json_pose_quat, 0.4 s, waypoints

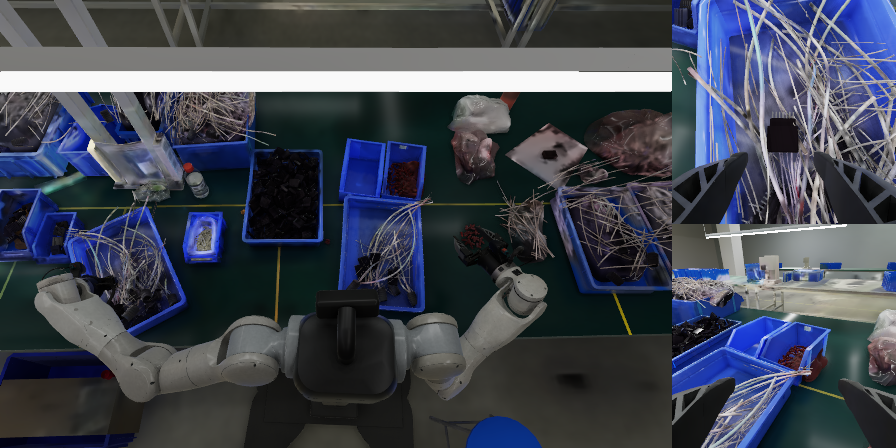R 359 -400 272, 88 39 -27, 40 -92 -2, 82. L 258 756 144, 43 16 -89, 34 -94 0, 53. Camera -140 41 1283, 47 -3 -88, -3 -100 2
{"right": {"position": [0.359, -0.400, 0.272], "rotation": [0.131, -0.781, -0.155, -0.590], "gripper": 0.082}, "left": {"position": [0.258, 0.756, 0.144], "rotation": [0.041, -0.958, -0.168, -0.231], "gripper": 0.053}}

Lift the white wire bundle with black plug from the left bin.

{"left": {"position": [0.280, 0.764, 0.082], "rotation": [0.040, -0.958, -0.167, -0.230]}}
